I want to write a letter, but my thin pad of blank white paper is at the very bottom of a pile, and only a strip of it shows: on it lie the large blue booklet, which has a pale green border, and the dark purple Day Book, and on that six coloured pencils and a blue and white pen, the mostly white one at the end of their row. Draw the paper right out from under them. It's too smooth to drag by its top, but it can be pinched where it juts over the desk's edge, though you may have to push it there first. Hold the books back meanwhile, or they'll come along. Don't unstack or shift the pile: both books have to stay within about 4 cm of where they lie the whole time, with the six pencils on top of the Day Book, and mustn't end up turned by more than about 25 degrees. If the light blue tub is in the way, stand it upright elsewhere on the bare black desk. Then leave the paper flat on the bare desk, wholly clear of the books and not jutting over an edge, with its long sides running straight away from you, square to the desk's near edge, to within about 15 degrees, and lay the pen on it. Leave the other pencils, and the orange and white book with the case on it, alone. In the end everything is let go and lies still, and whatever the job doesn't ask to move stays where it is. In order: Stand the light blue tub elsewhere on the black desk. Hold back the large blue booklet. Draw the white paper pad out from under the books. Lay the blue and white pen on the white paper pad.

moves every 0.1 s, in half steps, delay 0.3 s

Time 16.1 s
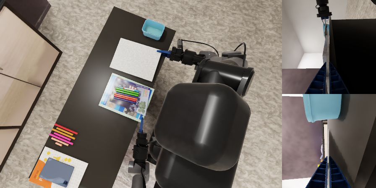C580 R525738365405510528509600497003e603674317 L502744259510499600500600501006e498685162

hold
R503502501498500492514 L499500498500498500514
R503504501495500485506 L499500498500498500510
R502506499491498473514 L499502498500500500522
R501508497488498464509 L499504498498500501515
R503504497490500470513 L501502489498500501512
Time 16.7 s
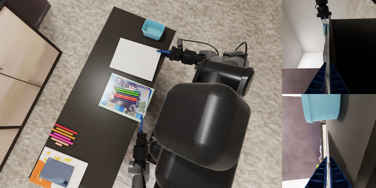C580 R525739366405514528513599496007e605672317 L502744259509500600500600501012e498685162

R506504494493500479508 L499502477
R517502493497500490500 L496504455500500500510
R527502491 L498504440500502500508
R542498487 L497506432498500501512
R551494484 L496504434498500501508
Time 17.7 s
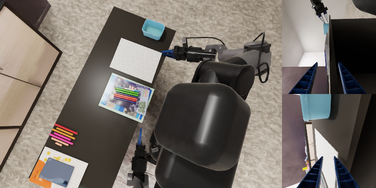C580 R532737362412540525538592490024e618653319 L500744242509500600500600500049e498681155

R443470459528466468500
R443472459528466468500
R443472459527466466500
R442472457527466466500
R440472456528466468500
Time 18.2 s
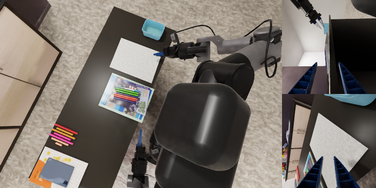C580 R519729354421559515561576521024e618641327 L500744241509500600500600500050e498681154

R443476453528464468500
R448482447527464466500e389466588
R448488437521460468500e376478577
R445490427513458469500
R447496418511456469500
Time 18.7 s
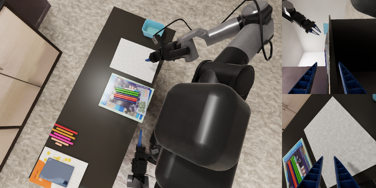C580 R507725344440579512570545555024e603633344 L500744240509500600500600500050e498681154

R444500404509454470500
R445506392505454471500
R446508397505456471500
R453512398505456469500
R455512399505456469500
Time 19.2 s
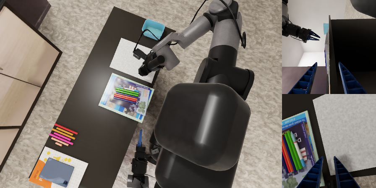C580 R499726325466594505554516582024e575642354 L500744240509500600500600500050e498681154

R464520419505468477500
R470528440504478486500
R485532467502488493500
R492530482
R498518492e491498499
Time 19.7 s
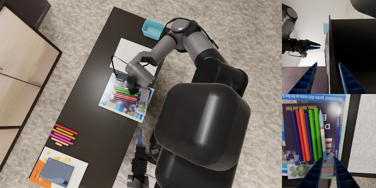C580 R490731303490599502527501596024e545660345 L500744240509500600500600500050e498681154

R500508494e492494502
hold
hold
hold
hold
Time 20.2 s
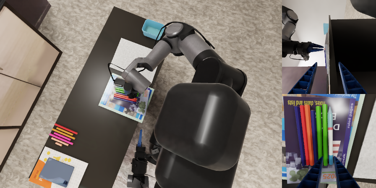C580 R489736299492600502523500597024e540662342 L500744240509500600500600500050e498681154

R502504508
R504508518
R506514519
R504514513
R502514508
R503516503
R503510501
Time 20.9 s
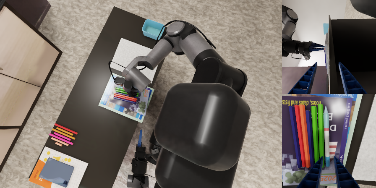C580 R489737301492600502523500597024e541662343 L500744240509500600500600500050e498681154

R501504497
R501504497
R501506497
R502508499500498500494
R501506497500498500494
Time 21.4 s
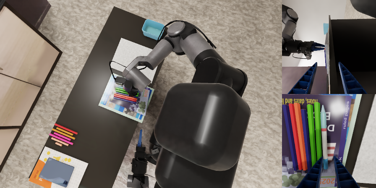C580 R489739303492600502524500597024e542662343 L500744240509500600500600500050e498681154

R502506499499500498490
R501504497499500498493
R499502498500500500484
R499500498500500500487
R499490498500500500490
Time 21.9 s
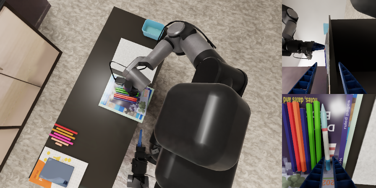C580 R489741303492600502523500597015e542663343 L500744240509500600500600500050e498681154

R501478497500500500490
R497458509501500502490
R496448520
R492454521
R493464517
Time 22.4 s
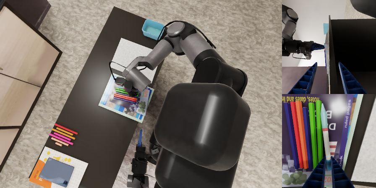C580 R490738302493600502523500597011e542662344 L500744240509500600500600500050e498681154

R495480512e497478511
R498492507e496484508
hold
hold
hold
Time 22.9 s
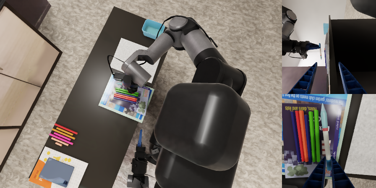C580 R489730306492600502523500597011e542657347 L500744240509500600500600500050e498681154

hold
R502500512
R505500523
R515500554
R521500579
R528504607
R534506619
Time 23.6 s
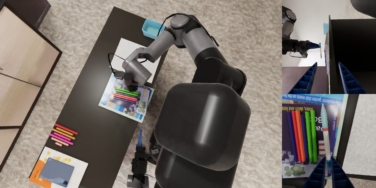C580 R489730308492600502523500597011e543655348 L500744240509500600500600500050e498681154

R535514617
R532522607
R525540586
R522554571
R518550545
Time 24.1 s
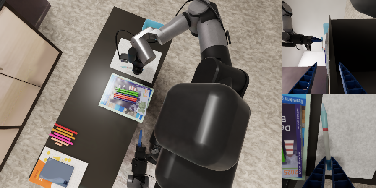C580 R496731334491600502522500598011e559644356 L500744240509500600500600500050e498681154

R515540527e508524493
R505526509e504524492
R503518501
R503510501
R501504502
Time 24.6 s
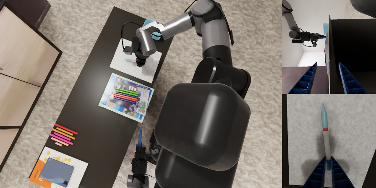C580 R500742347492600503523499597011e564644356 L500744240509500600500600500050e498681154

hold
hold
hold
R499502498500500500514
R500502500500500500514
R500488500500500500518
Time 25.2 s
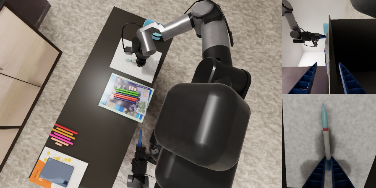C580 R500743348492600503524499597011e564646355 L500744240509500600500600500050e498681154

R500474500500500500508
R508448506500500500518
R514426512500500500515
R526416521502500499521
R534416523502500499514
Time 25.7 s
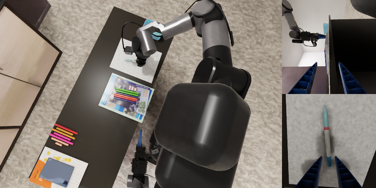C580 R500741347492600502523500597029e564645355 L500744240509500600500600500050e498681154

R527440519502500499512
R517462514503500501505
R510484505
R505494503
hold
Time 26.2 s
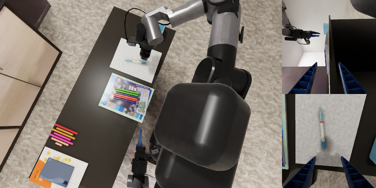C580 R506723351492600502523500597058e571628358 L500744240509500600500600500050e498681154

hold
hold
hold
hold
hold
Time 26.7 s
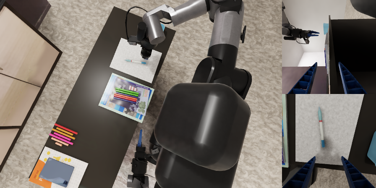C580 R507721351492600503523499597060e572626358 L500744240509500600500600500050e498681154

hold
hold
hold
hold
hold
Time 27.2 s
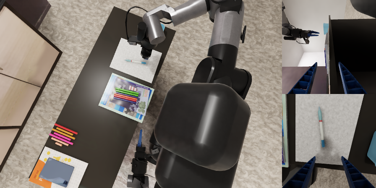C580 R507721351492600503523499597060e572625358 L500744240509500600500600500050e498681154

hold
hold
hold
hold
hold
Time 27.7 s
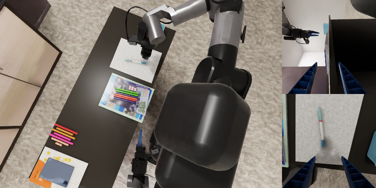C580 R507721351492600503523499597060e572625358 L500744240509500600500600500050e498681154

done
